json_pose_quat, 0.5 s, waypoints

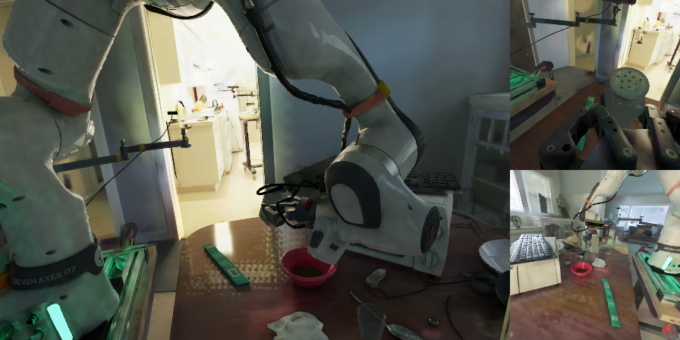R 410 102 226, -40 90 -17, 91 41 4, 43. Camera 242 -486 493, 21 94 -28, 97 -24 -8
{"arm": {"position": [0.410, 0.102, 0.226], "rotation": [0.531, -0.406, -0.650, -0.363], "gripper": 0.043}}

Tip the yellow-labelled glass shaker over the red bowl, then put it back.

{"arm": {"position": [0.495, 0.125, 0.241], "rotation": [0.546, -0.455, -0.516, -0.478], "gripper": 0.004}}
